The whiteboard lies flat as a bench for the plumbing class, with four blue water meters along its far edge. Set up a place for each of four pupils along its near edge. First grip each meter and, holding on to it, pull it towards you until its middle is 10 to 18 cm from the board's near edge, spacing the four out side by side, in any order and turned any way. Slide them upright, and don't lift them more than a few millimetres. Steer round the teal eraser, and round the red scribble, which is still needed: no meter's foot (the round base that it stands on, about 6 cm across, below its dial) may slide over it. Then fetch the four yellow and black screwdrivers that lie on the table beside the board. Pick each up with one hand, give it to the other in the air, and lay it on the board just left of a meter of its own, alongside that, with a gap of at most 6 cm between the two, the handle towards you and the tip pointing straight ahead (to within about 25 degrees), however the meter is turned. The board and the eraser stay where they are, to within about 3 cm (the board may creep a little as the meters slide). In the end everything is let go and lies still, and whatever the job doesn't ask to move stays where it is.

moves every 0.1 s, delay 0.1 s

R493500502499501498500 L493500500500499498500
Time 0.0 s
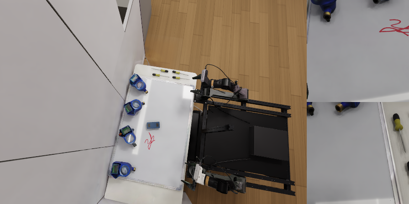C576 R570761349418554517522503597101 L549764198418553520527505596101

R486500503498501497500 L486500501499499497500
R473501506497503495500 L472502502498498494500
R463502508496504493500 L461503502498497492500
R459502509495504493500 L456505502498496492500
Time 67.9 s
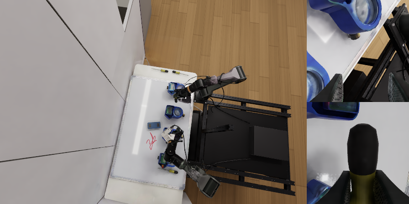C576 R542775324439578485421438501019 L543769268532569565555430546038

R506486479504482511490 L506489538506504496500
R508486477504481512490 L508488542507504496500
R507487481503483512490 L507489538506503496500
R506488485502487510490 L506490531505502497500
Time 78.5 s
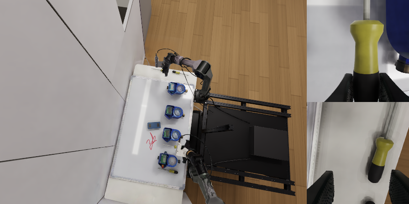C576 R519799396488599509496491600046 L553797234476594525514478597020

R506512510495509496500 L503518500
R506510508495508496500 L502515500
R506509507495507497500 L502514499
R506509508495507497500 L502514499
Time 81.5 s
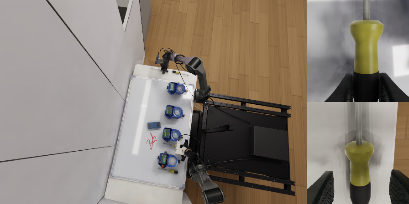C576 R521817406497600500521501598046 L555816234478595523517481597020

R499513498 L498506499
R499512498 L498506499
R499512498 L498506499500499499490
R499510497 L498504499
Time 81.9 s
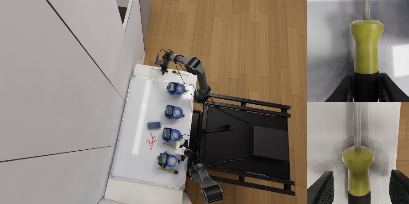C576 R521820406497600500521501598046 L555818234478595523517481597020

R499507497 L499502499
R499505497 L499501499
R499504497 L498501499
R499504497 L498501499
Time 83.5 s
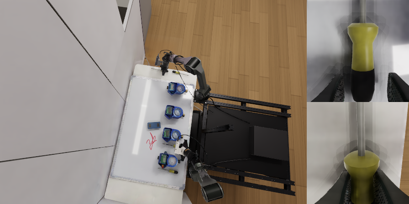C576 R521822406497600500521500598019 L554819234479595522517481597036

R500499500500500501482
R500499500500500501482
hold
R499493500 L499494500
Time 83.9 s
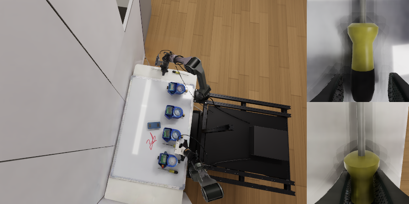C576 R521823406497600500520500598019 L554819234479595522517481597038

R500486500 L498489500500500501500
R500474497499501501490 L498475502
R500465494 L499464503
R498459480494505503490 L506453511504503497500
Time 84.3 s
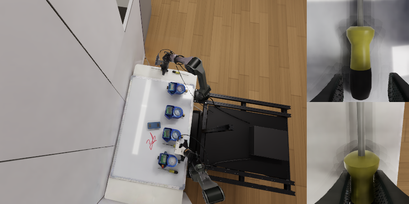C576 R521819405496600500520500598019 L553815234478595523517481597038

R495456469491508505490 L514447518507507494500
R493461463490510506490 L517451524509510493500
R493469461489510505490 L516457526510511493500
R494475461489509504490 L513462528509511494500
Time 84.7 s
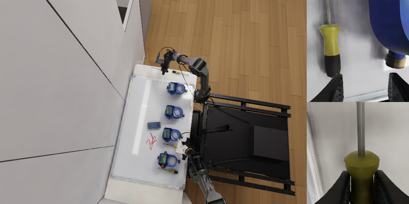C576 R519806397490599494527509596019 L556800240484594530521473594038

R494477461488509504490 L510464530509511494500
R494477463489509505490 L507466531509509494500
R494476464489509505490 L503470532508509495500
R493476464489509505490 L499474534507508495500
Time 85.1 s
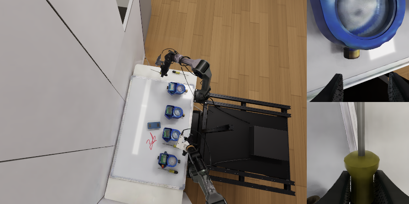C576 R517799386483597484535521591019 L558789250493591541529463588038

R494475463488509505490 L493478537506507496500
R495475461487509505490 L490480539506507496500
R496476462488509504490 L488482538505506496500
R497477462488508504490 L487484538505506496500
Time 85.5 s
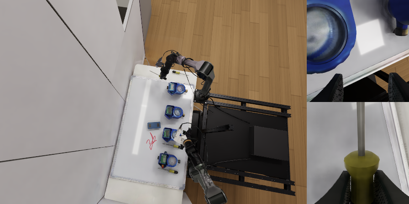C576 R515791375475594475542534584019 L555782262499589546533456584038

R499477461487508504490 L485486539506506496500
R500478462488508504490 L485487538506506496500
R503480460488508504490 L485486538507507496500
R506481459488508504490 L486484539508508496500
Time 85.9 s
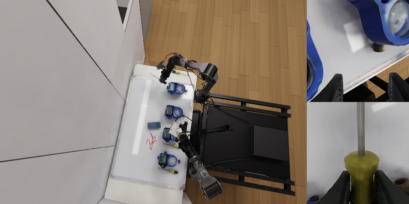C576 R514785363468589467547545576019 L549779274505586551536451580038

R506482461488507504490 L487484538508508496500
R507483462488507504490 L488482539509508495500
R508484462489508505490 L489480539509509495500
R508485463490508505490 L490479539510509495500
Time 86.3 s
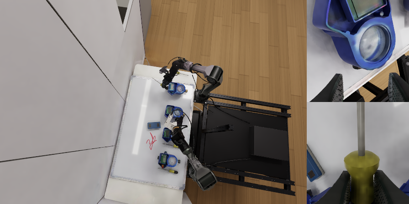C576 R518780350463583458551556566019 L543776286512582556539444573038

R509486464490508505490 L490478539511509495500
R509486465489507505490 L490478538511509494500
R509487467489507504490 L491479535511509495500
R506490477492505503490 L496483525508507496500
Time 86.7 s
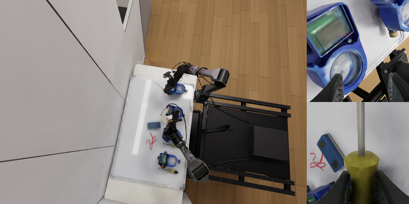C576 R521776339456577453552564556019 L538772298520576562541436565038

R505491481493504503490 L497485521508506497500
R505492483494504503490 L496486519507506497500
R505492483494504503490 L495486518508506497500
R504493486495504502490 L497487515507505497500
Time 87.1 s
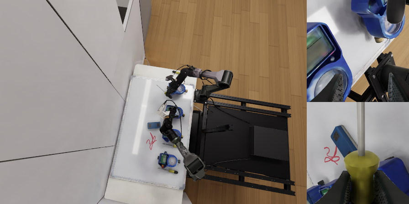C576 R524774332452572449553569549019 L535770305526571565542431559038

R502493489495503502490 L498487513506505498500
R502494491496503501490 L500487511506504498500
R501494491496502502490 L501488510505504498500
R502494491496502502490 L501488510505504498500
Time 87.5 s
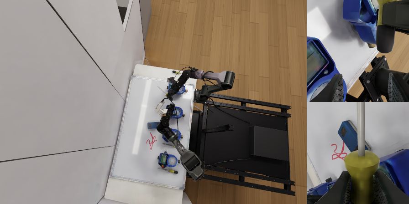C576 R526773328450569447553572544019 L532768310530567568542427554038

R502495492497502502490 L500488510505504498500
R501495493497502501490 L500488508505504499500
R500495496 L502489505504503499500
R499496498 L504489503504502499500
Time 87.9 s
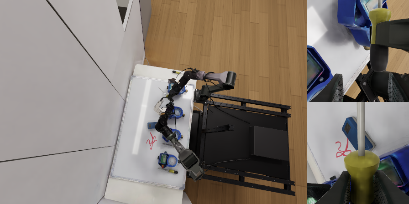C576 R527772325449567446553574541019 L531768312532565569542425551038

R499496499 L504490503503502499500
R499497499 L504490502503502499500
R499497499 L504490502503502500500
R498497499 L504492501503502500500
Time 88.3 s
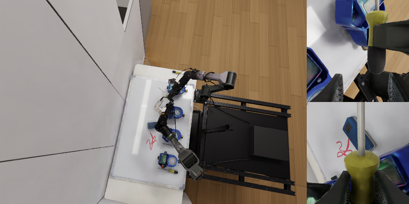C576 R527772325448567446553574541019 L531767313533564569542424550038

R499497499 L502494501
R499498499 L502495500
L501496500
L500497500
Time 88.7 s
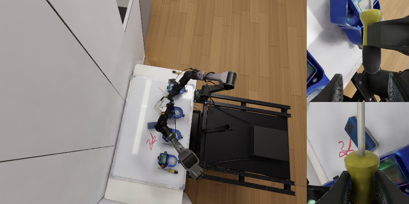C576 R527772325448566446553575540019 L532766313534563570542423548038

L500497500
L500498500
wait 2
L505502508
L509505515501500501500
L510506515
L508511516
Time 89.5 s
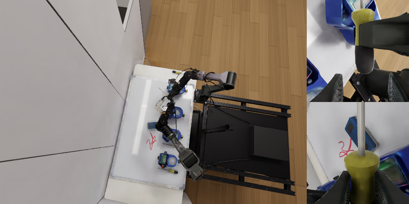C576 R527772325448566446553575540019 L533765314534562570544423547038

L505515515
L503516514
L503515513
L503513512
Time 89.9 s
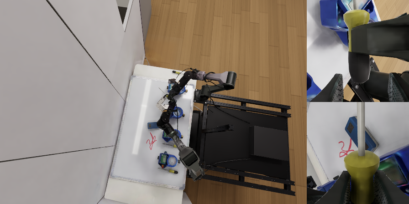C576 R527772325448566446553575540019 L535767318534562570545423546038

L503513511
L503513511
L503513511
L502511509
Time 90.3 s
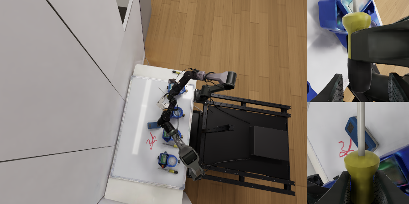C576 R527772325448566446553575540019 L536769321534562570545423546038

L501509506
L500508505
L500507504
L500507504
L500507504
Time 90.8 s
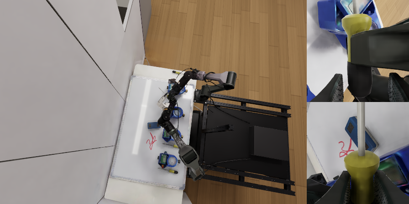C576 R527772325448566446553575540019 L537770322534562570545423546038

L500506504
L501504502
L500502501
hold
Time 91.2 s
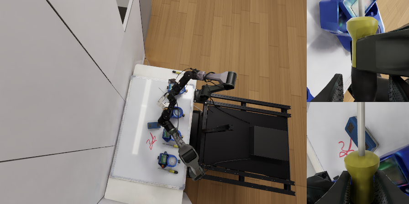C576 R527772325448566446553575540019 L537771323534563570544423547038

hold
L500501500500500500462
L500501500500500500462
L500501500500500500478
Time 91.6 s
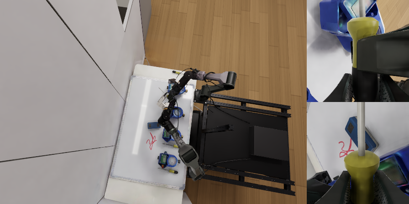C576 R527772325448566446553575540019 L537771323534563570544424547021

L501500500500500500480
L501500500500500500480
L501500500500500500480
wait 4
R500500500500500500520
R500500500500500500520
R500500500500500500516
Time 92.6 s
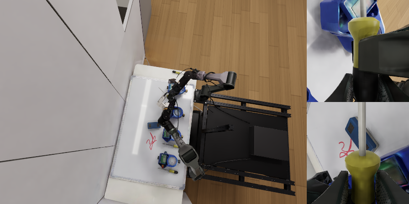C576 R527771325447566446553575540029 L537772323534563570544424548020

L499498499
L498498499
L498498499
L498498499
R505495505 L498498499
R509490510 L498498500
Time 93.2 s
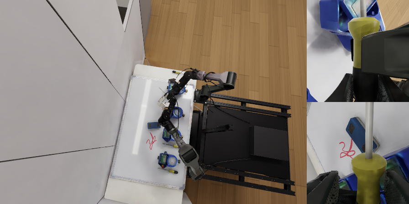C576 R527771325447566446553575540038 L537772323534563570544424548020

R514487520504499500509 L498498499
R518488528508497499509 L499498500
R516496531512496498500 L502499496497499500490
R512504531514495498500 L504499492495498501490
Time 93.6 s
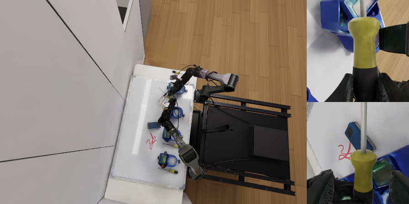C576 R529767332446568450552574543046 L537772323534563570543424548020

R509510534517495497500 L509500484490495503490
R507513539518495496500 L514501477485494504490
R507515542519494495500 L517504473483491506490
R508515543519494494500 L516506471482489508490
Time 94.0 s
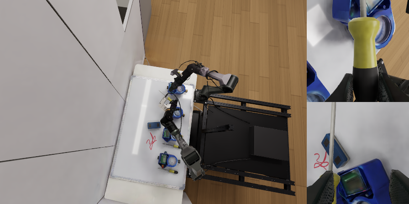C576 R531768343449577461551563558046 L539772317528571564541430559020

R509515543518494494500 L515509470482488509490
R510514544517494493500 L513510470482488511490
R510515544516494493500 L513509468484487511490
R511515544515494492500 L513509466485487512490
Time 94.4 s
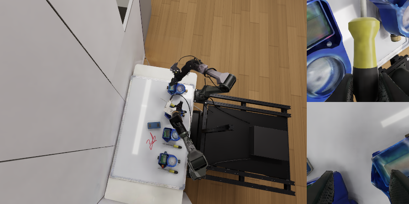C576 R533772355454585473551550570046 L544774309517584552538446575020

R512516543514494491500 L512508463486487512490
R513517543513494491500 L510507463488487512490
R514519542512493490500 L509508461489488512490
R514521542512493490500 L508510460489488511490
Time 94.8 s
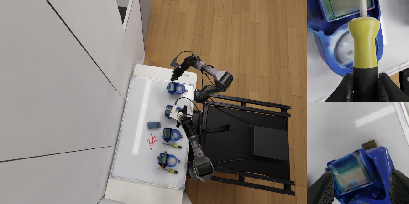C576 R536776368463591484549534580046 L549776297500592539532463587020

R514523541511493489500 L507514461489488512490
R515525540510493489500 L506518463489488512490
R514524536508493490500 L506521470491490512490
R514523532506494491500 L505522477493493511490
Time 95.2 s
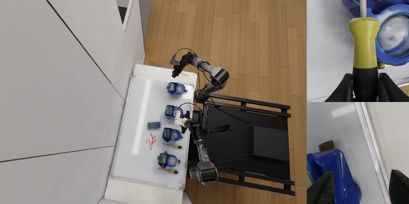C576 R540784381476597492545519587046 L553781283484595526522478595020

R515525531505493490500 L507527484494495511490
R516529531505493489500 L509531489494497511490
R517532531505492488500 L510535495496499510490
R517531529504492489500 L509537499496501509490
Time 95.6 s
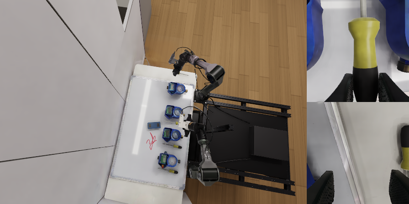C576 R543791388485599494540512591046 L556788277474595518517486598020

R513522522503494492500 L506528500497501506490
R512519518502494493500 L503524501498502505490
R511517516502495494500 L502522501498502504490
R511517515502495494500 L501522500498502504490
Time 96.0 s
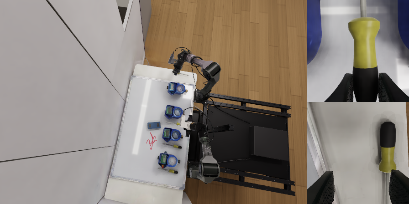C576 R547800395495600496534505594046 L559798277469594515516490598020

R510515514502496495500 L501520500498502503490
R509513512501497496500 L501518499499503503490
R508511511501497496500 L500515499499503503490
R508510509501497497500 L500514499498503503490
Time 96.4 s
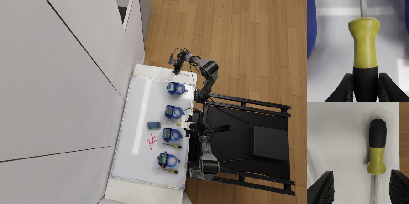C576 R549805398500600497530503595046 L560804277468594515516490598020

R507509509501497497500 L500513500498502503490
R508509509501498497500 L501513499498502503490
R507509508501498496500 L500512499498502503490
R506506507501498497500 L500509498498503502490
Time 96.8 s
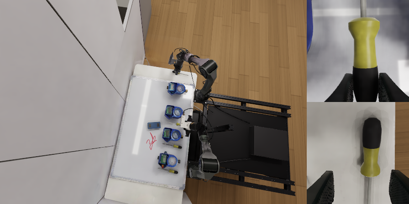C576 R551807399502600497528502596046 L560806277467593514516491598020

R505504506 L499507498498503502490
R504503504 L499505498498503502490
R504503504 L499505498498503502490
R504503504 L499505498498502503490
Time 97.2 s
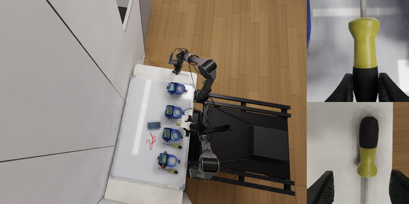C576 R551808400503600497527502596046 L560807277467593514517491598020

R504503504 L499505498498502503490
R503502503 L499504498499502502490
R502501502 L499503499
hold
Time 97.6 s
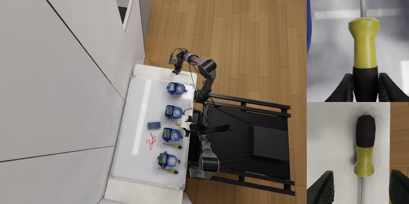C576 R552808401504600498527501596046 L560808277466593514519492598020

hold
hold
hold
R501507502500502500500 L500507500
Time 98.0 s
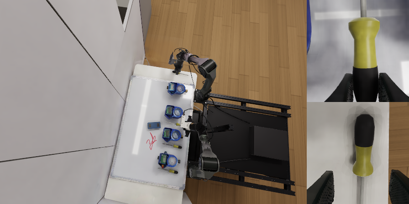C576 R552808401504600498527501596046 L560808277466593514519492598020

R502514504500503500500 L500513500
R502521503500503500500 L500517499
R502523500 L500516500
R503522496 L500513500
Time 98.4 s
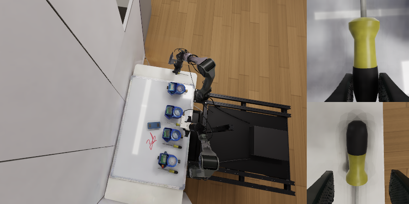C576 R552812403504600499528500596046 L560813277466593514519492598020

R503514495 L500507500
R503512495 L499506500499500500490
R503511495 L499506500
R504512495 L499506500
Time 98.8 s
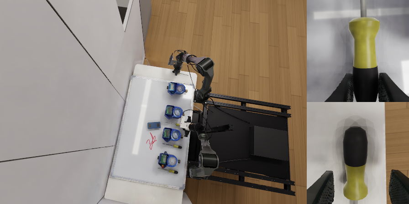C576 R552817403503600499528500596046 L560816277466593514519492598020

R504512495 L499505501
R504512495 L499505500
R504512495 L498506499
R504510495 L498505499
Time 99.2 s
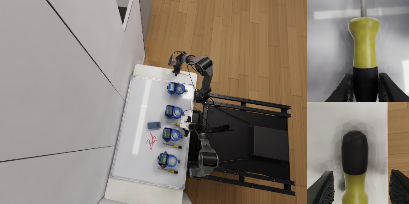C576 R552820403504600499528500596046 L561818277466593514520493598020

R504506495 L498503499
R504504495 L498501499
R504503495 L498500499
R504503495 L498500499
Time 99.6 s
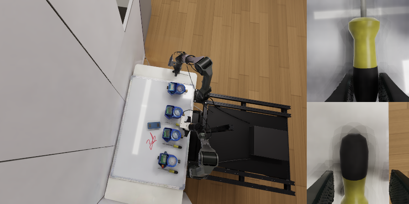C576 R552821403503600499528500596046 L561819277466593514520493598020

R504503494 L498500499
R503502495 L498500499
R501501497
hold
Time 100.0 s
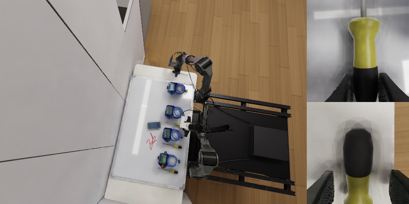C576 R553822402504600498529501596046 L560819277466593514520493598020

hold
hold
hold
R500500499500500500460 L500500500500500501518
R500500500500500500460 L500500500500500501518
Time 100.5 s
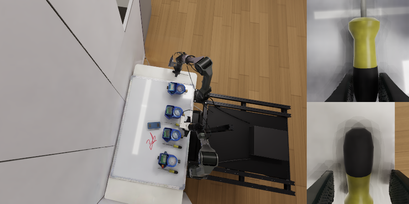C576 R553822402504600498529501596039 L560819277466593514520493598022

R500500500500500500469 L500500500500500500514
R499500500500500500482
R499500500500500500482
R499500500500500500482
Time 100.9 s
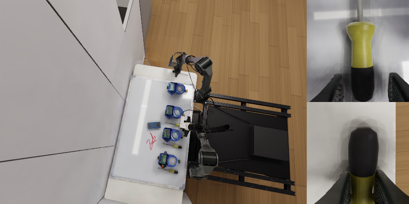C576 R553822402505600498529501596019 L560818277466593514519492598038

hold
R499492500 L501493499
R499485501 L500486500
R497472500501498501490 L500473500
R494459500502496501490 L501461503501500498500
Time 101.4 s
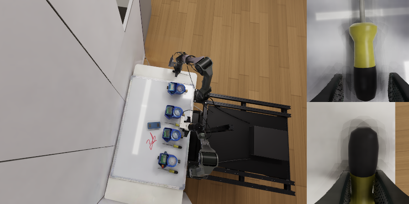C576 R553821402505600498529501596019 L560818277465593513520494598038

R489455496505491503490 L504457506502502493500
R485455491506485505490 L506458508502505489500
R483459487508480506490 L506463512503507485500
R483461484509478507490 L506466514504509483500
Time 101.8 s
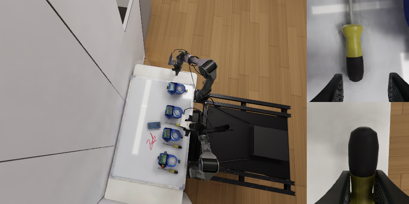C576 R549807400500600504520497598019 L561805278473595515523491597038

R484465480509478507490 L505468516506510482500
R486467477508478507490 L504467517508511482500
R488469476508478507490 L500467517510511483500
R489470474508477507490 L498466517512511484500
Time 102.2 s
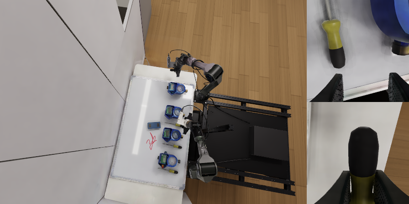C576 R544796394490599512497487599019 L562797283493598521530482594038

R490472473508477508490 L494466516514511485500
R489473472508477509490 L491466515516511486500
R489475472508478509490 L487465513518511488500
R488476472509478510490 L485464512520510490500
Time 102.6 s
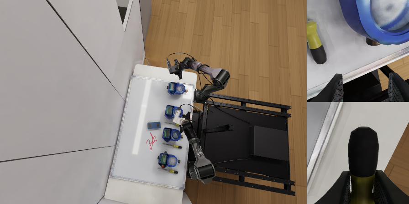C576 R542788385480597516476479595019 L560790286511595530535468588038

R489478471509478509490 L483463513522510492500
R489479470509477509490 L483463513523510494500
R491482472508479508490 L484465514522510497500
R491485474507481508490 L486467514521510499500
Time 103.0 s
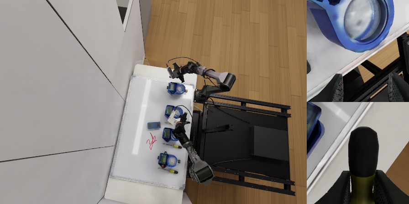C576 R539782375468593518455468583019 L554781289525585546539448576038

R491486472507481508490 L486467516521510500500
R491486470508479508490 L486468518522511500500
R491487468508478508490 L486470522523512500500
R491488467509477508490 L487472523523513500500
